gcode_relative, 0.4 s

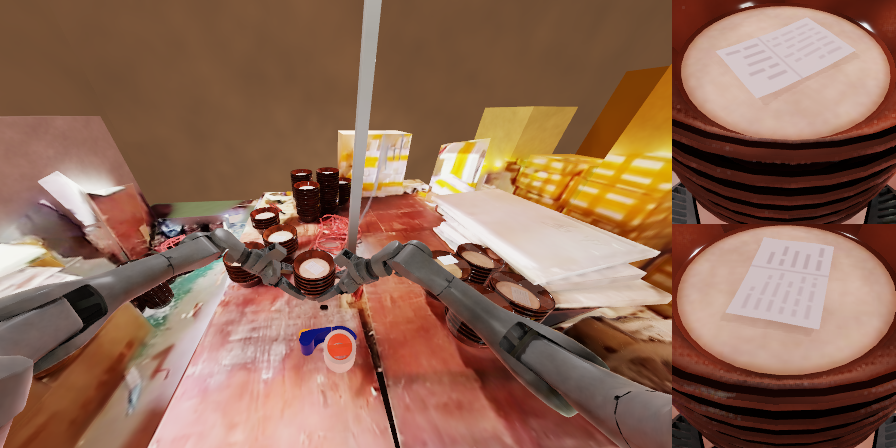R 554 53 51, 32 61 -73, 89 -46 0, 119. L 566 156 54, 16 -67 -72, -97 -24 1, 120. Base. Camera 43 23 643, 86 -1 -51, 0 -100 0

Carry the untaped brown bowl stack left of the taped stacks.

T1 G91 G1 X-10.4 Y2.9 Z26.7 A-0.2 B0.2 C-8.6 S118.8
T2 G91 G1 X4.5 Y2.8 Z28.5 A0.2 B-0.1 C-7.8 S118.7
